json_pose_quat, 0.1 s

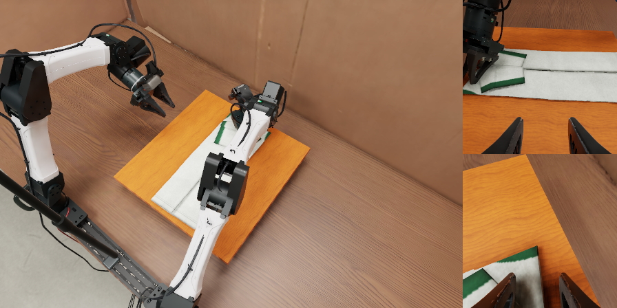R 558 -1 103, 22 69 -69, 95 -32 -2, 36. L 381 128 212, 7 -88 -47, -100 -9 2, 36. Camera 21 -387 917, 42 33 -85, 61 -79 0
{"right": {"position": [0.558, -0.001, 0.103], "rotation": [0.236, -0.751, -0.532, -0.312], "gripper": 0.036}, "left": {"position": [0.381, 0.128, 0.212], "rotation": [0.352, 0.638, -0.573, 0.375], "gripper": 0.036}}

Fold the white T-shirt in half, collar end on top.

{"right": {"position": [0.557, -0.004, 0.096], "rotation": [0.226, -0.758, -0.531, -0.304], "gripper": 0.032}, "left": {"rotation": [0.352, 0.637, -0.573, 0.375]}}
